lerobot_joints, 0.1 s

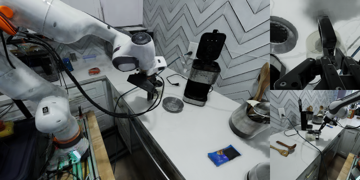R joints 0 -23 -7 -147 29 143 -52, 494 -9 135, 38 29 -88, -43 90 11, 20. Camera 152 -484 515, 36 73 -57, 89 -45 -2
{"j1.pos": 0.1, "j2.pos": -23.1, "j3.pos": -7.0, "j4.pos": -146.7, "j5.pos": 29.3, "j6.pos": 143.3, "j7.pos": -52.2, "grip.pos": 23}

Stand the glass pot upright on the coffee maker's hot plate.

{"j1.pos": 1.3, "j2.pos": -24.1, "j3.pos": -5.7, "j4.pos": -149.1, "j5.pos": 28.0, "j6.pos": 147.6, "j7.pos": -56.3, "grip.pos": 22}
